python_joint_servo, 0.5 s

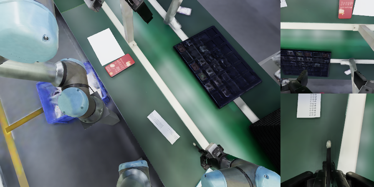R joints 66 -92 136 -128 -82 56, 379 -244 45, -3 17 -98, 99 17 0, 8. L joints 73 -126 111 -104 -83 -16, 375 315 425, 49 -2 -87, 0 100 -3, 88. Camera 175 11 765, 14 22 -96, 84 -54 0
right.servo_j([1.148, -1.604, 2.368, -2.234, -1.434, 0.984])
right.gripper.move(0.008)
left.servo_j([1.267, -2.206, 1.940, -1.812, -1.453, -0.272])
left.gripper.move(0.088)

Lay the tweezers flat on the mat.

right.servo_j([1.138, -1.636, 2.362, -2.195, -1.439, 0.952])
right.gripper.move(0.000)
